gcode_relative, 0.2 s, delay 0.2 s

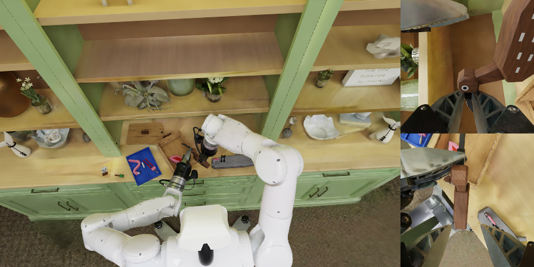R 460 -44 197, 10 13 -99, 80 -61 0, 45. L 508 45 195, 92 -38 9, 13 9 -99, 9. Camera -85 4 1265, 54 -2 -84, -7 -100 -2

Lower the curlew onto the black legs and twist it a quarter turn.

T1 G91 G1 X-0.5 Y1.1 Z-0.4 A0.1 B0.1 C0.1 S44.6
T2 G91 G1 X-0.6 Y-5.0 Z2.8 A2.3 B-1.4 C1.9 S0.0
